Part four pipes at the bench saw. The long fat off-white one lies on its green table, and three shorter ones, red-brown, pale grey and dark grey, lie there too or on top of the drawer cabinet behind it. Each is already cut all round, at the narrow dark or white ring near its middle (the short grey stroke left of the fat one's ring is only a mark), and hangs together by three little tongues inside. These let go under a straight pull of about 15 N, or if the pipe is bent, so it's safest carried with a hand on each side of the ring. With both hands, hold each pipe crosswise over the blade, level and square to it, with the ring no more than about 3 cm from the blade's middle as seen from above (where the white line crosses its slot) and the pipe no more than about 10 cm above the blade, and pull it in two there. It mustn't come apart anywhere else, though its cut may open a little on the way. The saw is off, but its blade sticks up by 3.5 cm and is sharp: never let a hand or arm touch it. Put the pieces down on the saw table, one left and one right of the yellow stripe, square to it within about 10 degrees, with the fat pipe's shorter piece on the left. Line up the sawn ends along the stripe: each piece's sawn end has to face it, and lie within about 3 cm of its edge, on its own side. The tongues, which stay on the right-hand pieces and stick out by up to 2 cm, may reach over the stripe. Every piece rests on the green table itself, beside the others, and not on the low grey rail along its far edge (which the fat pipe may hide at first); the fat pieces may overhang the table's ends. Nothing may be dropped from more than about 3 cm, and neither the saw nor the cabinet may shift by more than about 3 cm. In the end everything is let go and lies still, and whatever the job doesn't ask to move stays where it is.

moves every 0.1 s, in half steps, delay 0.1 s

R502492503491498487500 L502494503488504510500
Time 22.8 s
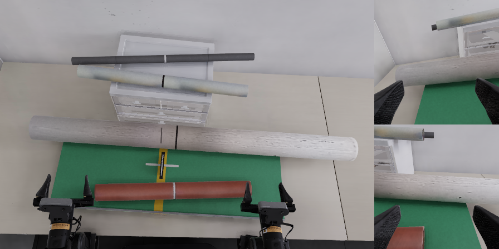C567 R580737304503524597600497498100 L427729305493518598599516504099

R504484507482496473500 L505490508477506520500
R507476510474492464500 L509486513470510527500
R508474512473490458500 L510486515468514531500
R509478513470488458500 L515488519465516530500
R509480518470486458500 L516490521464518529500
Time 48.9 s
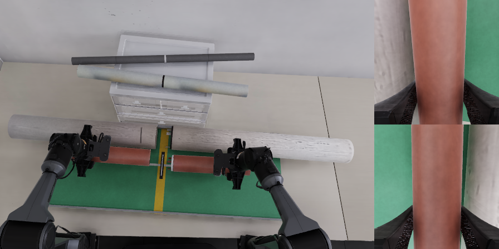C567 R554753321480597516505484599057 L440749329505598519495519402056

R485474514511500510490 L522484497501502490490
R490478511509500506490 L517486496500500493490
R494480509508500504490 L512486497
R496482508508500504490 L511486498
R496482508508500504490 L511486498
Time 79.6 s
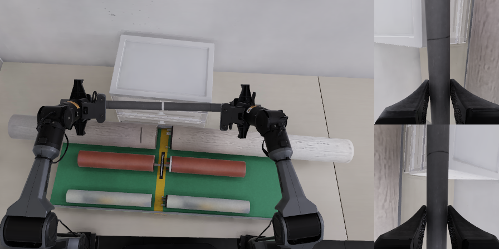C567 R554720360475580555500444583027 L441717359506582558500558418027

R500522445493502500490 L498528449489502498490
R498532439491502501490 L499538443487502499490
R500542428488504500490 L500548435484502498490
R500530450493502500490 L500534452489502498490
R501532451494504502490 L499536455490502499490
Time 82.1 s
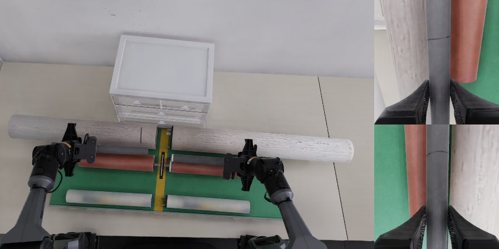C567 R563749323485593533506467594027 L430743333500591540496540409027

R492490498504496509490 L521506481491504489490
R490488499504496509490 L521504481491506489490
R491488501505496508490 L521504481491506489490
R493488500505496508490 L520504482492506491490
R496490501504498507490 L515502486493504493490
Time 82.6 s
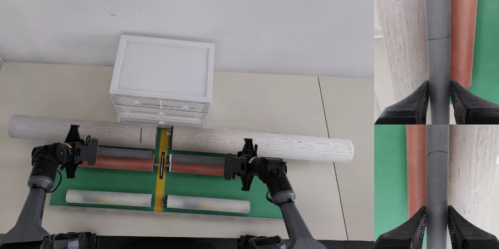C567 R561747323478591535505466594027 L433744330507593537495537407027

R497494499 L510502489495502496490
L506502491
L504500492
L504500492
L504500492
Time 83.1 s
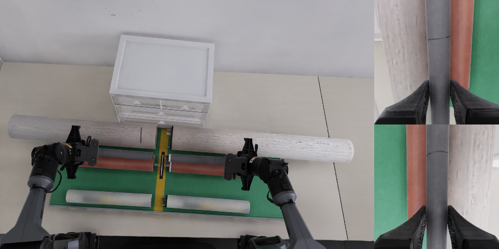C567 R560747324477591535505465593027 L434744330507593536495536407027

L506500494
L503500498
hold
hold
hold
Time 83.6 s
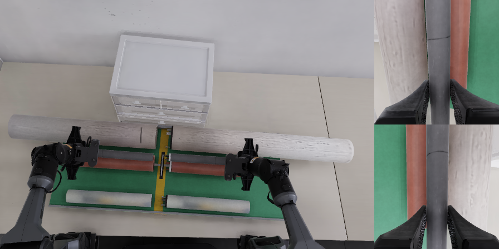C567 R560746323476590536505465593027 L434744329508593534495535406027

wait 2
R499514472488500500490 L499512472490500499490
R500526445478500500490 L499526443478500500490
R498524449479500502490 L498524449479500502490
R498530442475500502490 L497534437475498502490
R498538435472500501490 L493542431471498503490
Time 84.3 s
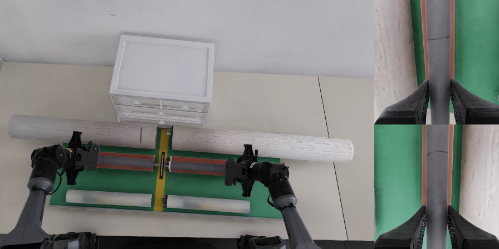C567 R560750316476593527505474596027 L435747322509596526495526404027

R496530447477502501490 L493536442476498504490
R496538454477502501490 L493544449478500503490
R495544463479502502490 L491548458479500504490
R494548466479500502490 L492552462479500504490
R495536477486500500490 L491540472483500504490
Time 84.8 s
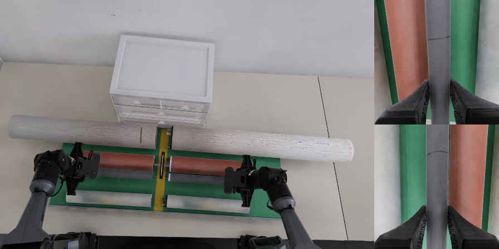C567 R560757307476596514506487599027 L434754314509599513495514401027

R496532491491500501490 L492538484491498504490
R498532497 L492536491495498503490
R496534498 L493538493
R499530498 L494534494
R499526498 L496530493
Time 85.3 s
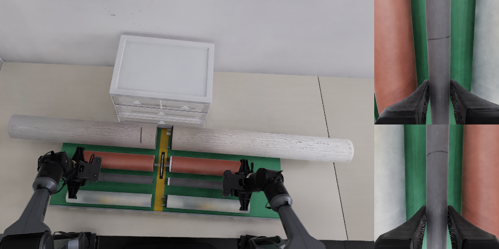C567 R560763305475596510507491599027 L434760312508599508496509400027

R499524498 L496530493
R499524498494498499490 L497528492496502501490
R499526498 L497528492
R498520497 L497522492
R498514497 L498518494
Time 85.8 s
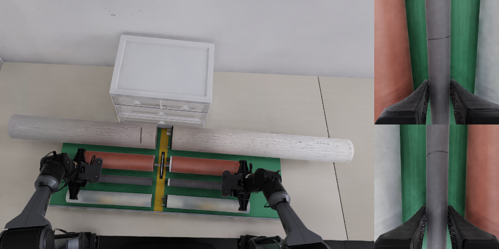C567 R560767305475596510507492599027 L433764312508599508495508400027

R498510497 L498514494
R498508497 L498512494
R498508497 L499510491
R498508497 L499510491
R498506497 L498508494
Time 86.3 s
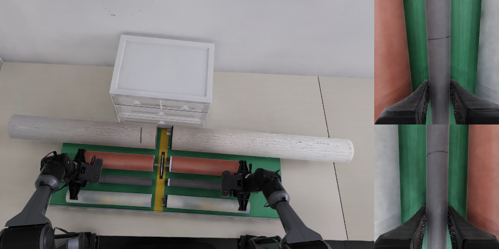C567 R560767305475596509507492599027 L433765312508599507495508400027

R499504498500498500514 L498506497498500501514
R499502498500500500512 L499502498498500501513
R501502497500500500510 L499502498498500501510
hold
hold
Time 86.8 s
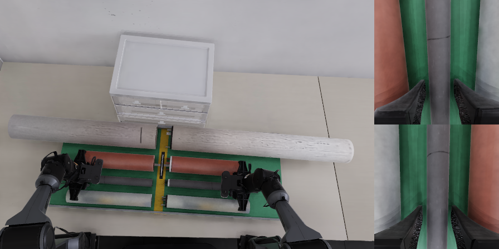C567 R559768305475596509506493600038 L433765311508599507495507400038

hold
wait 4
R497472499 L502472499
R494442499 L506444498503500498500
R476416504509498506500 L524418501511502488500
R462402508515498512500 L544404505518502481500
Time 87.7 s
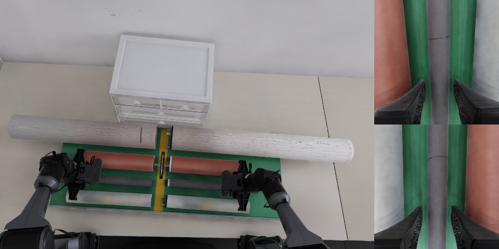C567 R558762305474596510506491599038 L434759311508599508495509400038

R449398514523498516500 L558400508524504475500
R443394516525498520500 L564396510529506471500
R441392520527498518500 L565394512533508471500
R441392520528498517500 L566394514533510471500
R443392518529498519500 L566392514536512471500
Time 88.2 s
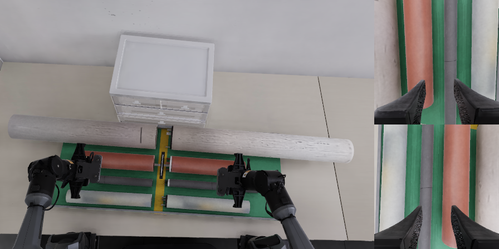C567 R548744308464590523504477597038 L443742313523594524497526403038

R444392517529496519500 L566392514536512471500
R464424514520498513500 L549424509526510481500
R482454509513502508500 L531456504514508488500
R494476506508502504500 L518478498506504494500
R497482507507502503500 L512484497505504497500
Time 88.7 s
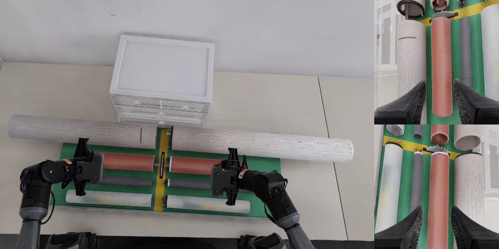C567 R540731310456584533504465594038 L451728315535586537497541409038

R500482507506502501500 L511484498505504497500
R500484507504502502500 L511484498505504497500
R499486506 L509488499
R499492503 L507492500
R500496500 L503496501
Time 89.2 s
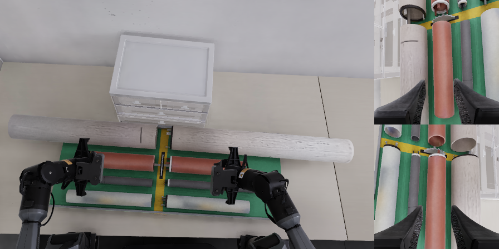C567 R539729311455583535505463593038 L452727315537584538496543410038

hold
hold
hold
hold
hold
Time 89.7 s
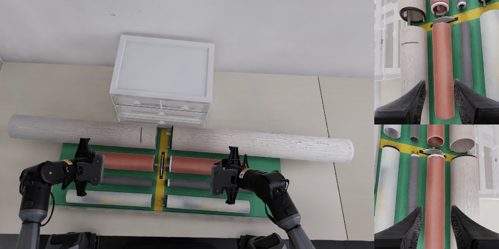C567 R539728311455582535505463593038 L453726315538584538495543410038

hold
hold
hold
hold
hold
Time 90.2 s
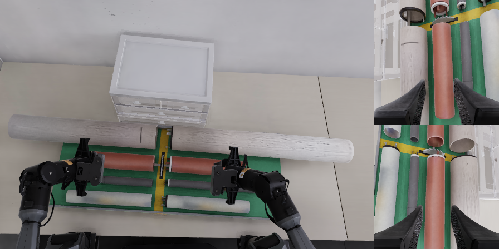C567 R539728311455582535505463593038 L453726315538584538495543410038

hold
hold
hold
hold
hold
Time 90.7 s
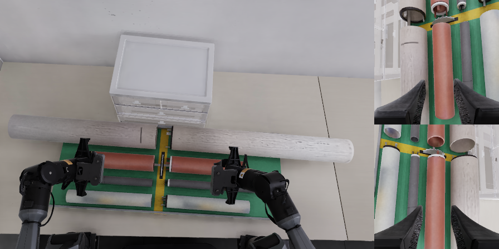C567 R539729311455582535505463593038 L453726315538584538495543410038

done
